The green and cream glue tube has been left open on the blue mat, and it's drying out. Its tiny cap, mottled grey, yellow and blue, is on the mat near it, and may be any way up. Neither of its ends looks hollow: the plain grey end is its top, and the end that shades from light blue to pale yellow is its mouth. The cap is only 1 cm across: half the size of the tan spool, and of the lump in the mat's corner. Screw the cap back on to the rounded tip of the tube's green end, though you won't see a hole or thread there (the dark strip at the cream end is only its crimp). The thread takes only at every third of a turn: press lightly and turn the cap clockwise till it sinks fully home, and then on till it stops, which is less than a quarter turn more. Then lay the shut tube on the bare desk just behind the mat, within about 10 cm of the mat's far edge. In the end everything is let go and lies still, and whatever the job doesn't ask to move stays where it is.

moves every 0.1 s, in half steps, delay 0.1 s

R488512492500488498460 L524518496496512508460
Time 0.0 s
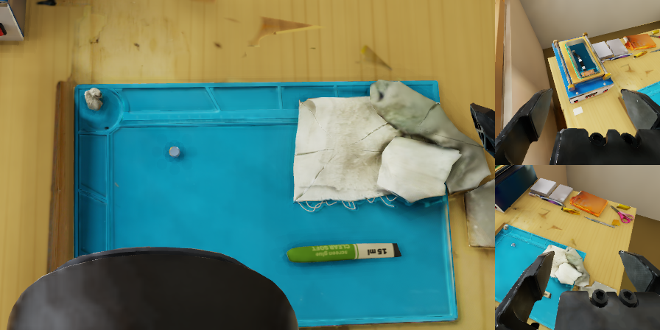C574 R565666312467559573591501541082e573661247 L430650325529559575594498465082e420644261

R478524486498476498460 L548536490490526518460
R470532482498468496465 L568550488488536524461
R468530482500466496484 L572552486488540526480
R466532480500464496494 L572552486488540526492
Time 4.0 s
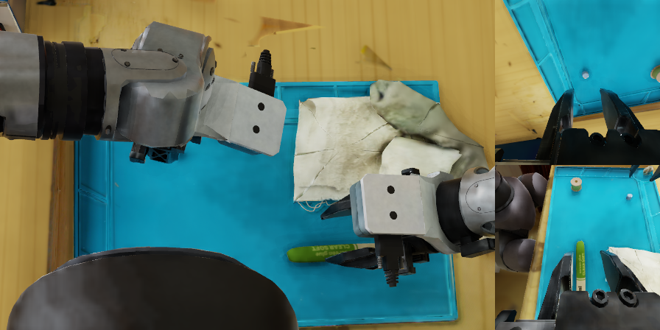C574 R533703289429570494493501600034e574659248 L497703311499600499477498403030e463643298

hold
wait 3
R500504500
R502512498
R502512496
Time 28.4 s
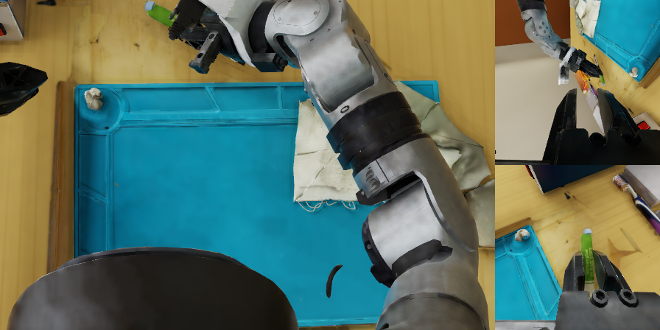C574 R499708341435568532546502589014e545666285 L473679315586538534461592496023e420647262

R498512508500502496490
R496510508
R498508508502502496490
R498502508
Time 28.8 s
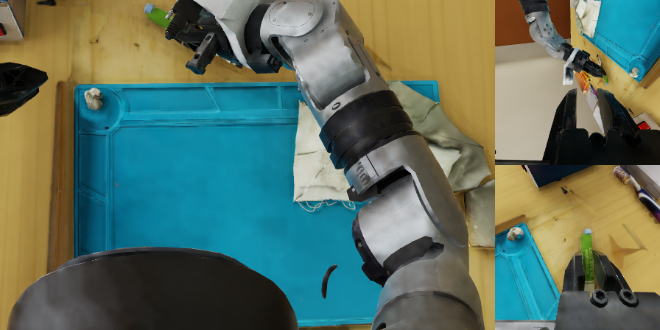C574 R499711341436570532548503588014e543666285 L473679315586538534461592496023e420647262

R498496506
R500496504
R498496504
R498496504
R498496504
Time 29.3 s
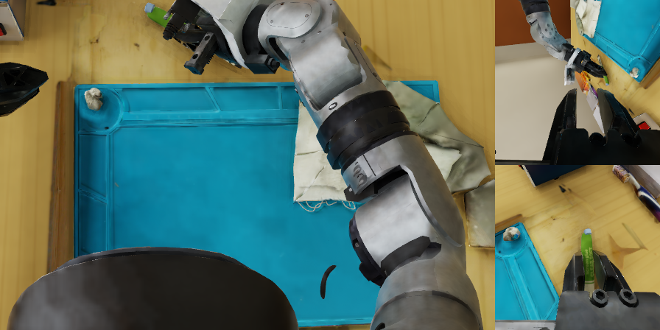C574 R499711342437570533548501588014e543666285 L473679315586538534461592496023e420647262

R498496504
hold
hold
hold
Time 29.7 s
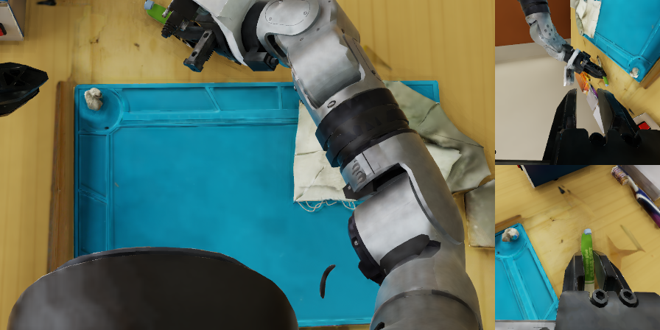C574 R499711342437570534548500588014e542666286 L473679315586538534461592496023e420647262

hold
R498506500500498500490
R496512500500496502490
R498512498
R500512498
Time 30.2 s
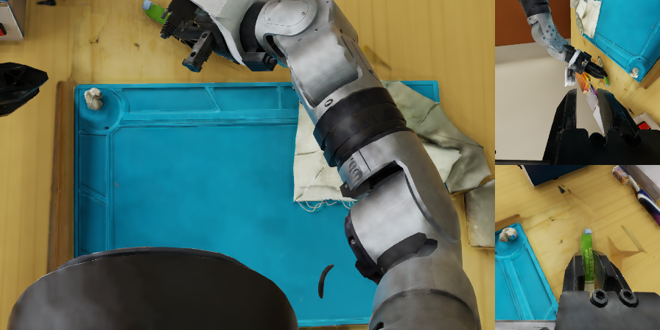C574 R498712342436569533547500588014e542666286 L473679315586538534461592496023e420647262

R500510500
R502514498
R502510500
R500500500
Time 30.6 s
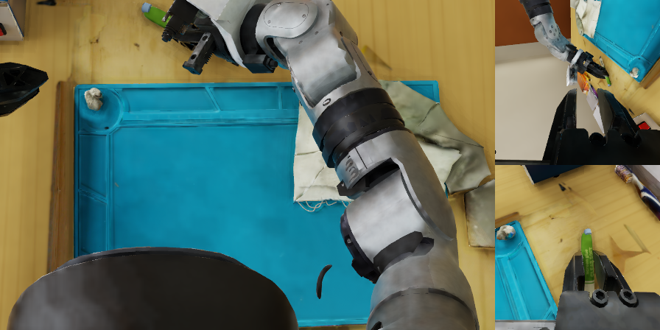C574 R498713343435569533546500589014e541666286 L473679315586538534461592496023e420647262

R500500500500500500490
hold
hold
R502500500500500500517
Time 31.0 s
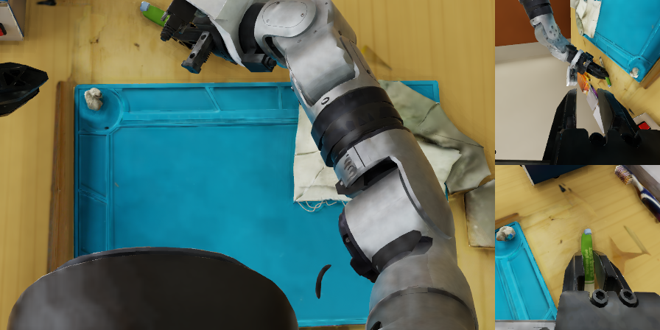C574 R498713343435569533546500589014e541666286 L473679315586538534461592496023e420647262

R502502498500500500517
R502502498500500500514
hold
hold
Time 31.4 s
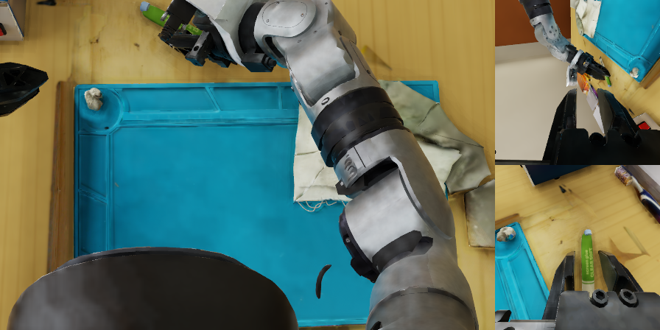C574 R498712343435569533545500589029e541666286 L473679315586538534461592496023e420647262

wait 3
R504474498
R506448498
R512430492
R510424488
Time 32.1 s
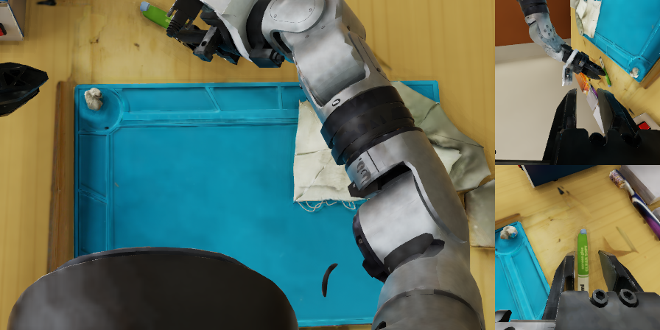C574 R500708343437570534545498589029e544666286 L473679315586538534461592496023e420647262

R516424486
R516424486
R510450490
R502474496
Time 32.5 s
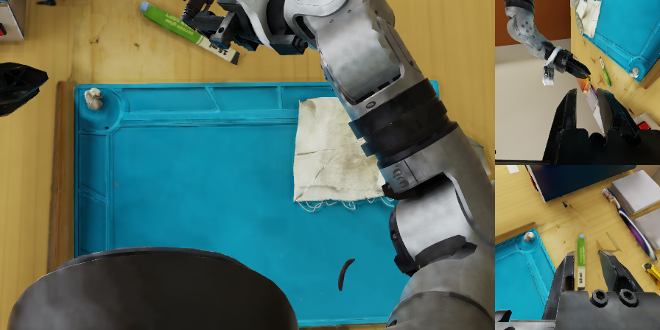C574 R503695340437570534545498589029e550664285 L473679315586538534461592496023e420647262

R496488502
R500492504
R500492504
R498490504
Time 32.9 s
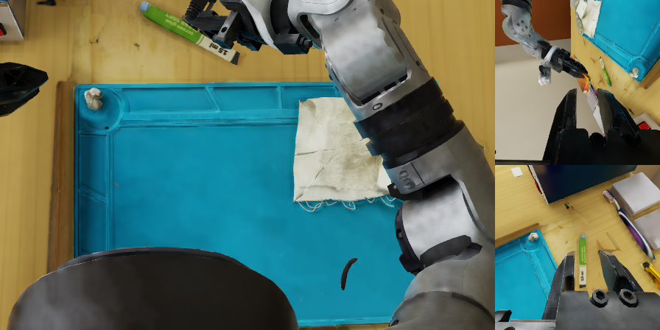C574 R503695340436570533545499589029e551663285 L473679315586538534461592496023e420647262

R500492504
R500496502
hold
hold
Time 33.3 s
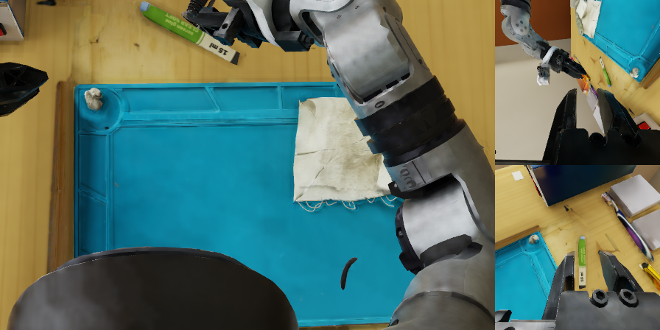C574 R503694340436569533546500589029e551663285 L473679315586538534461592496023e420647262

hold
hold
hold
hold
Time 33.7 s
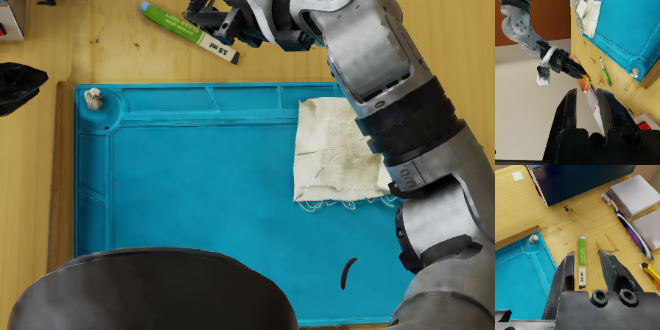C574 R503694340436569534546500589029e551663285 L473679315586538534461592496023e420647262

hold
hold
hold
hold
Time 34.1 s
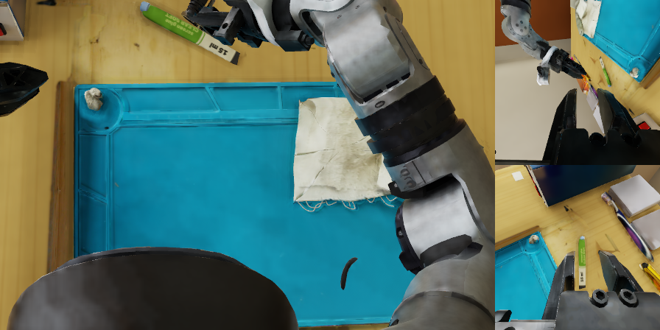C574 R503694340436569534546500589029e551663285 L473679315586538534461592496023e420647262

hold
hold
hold
hold
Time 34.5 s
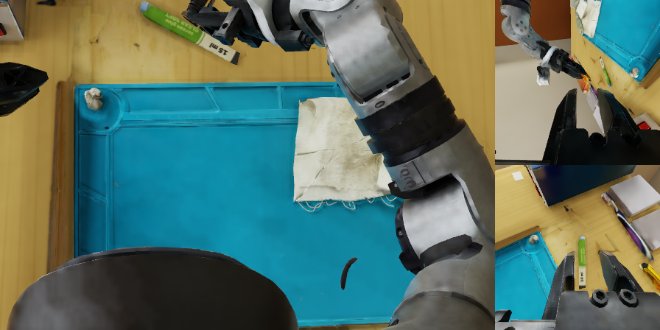C574 R503694340436569534546500589029e551663285 L473679315586538534461592496023e420647262

done
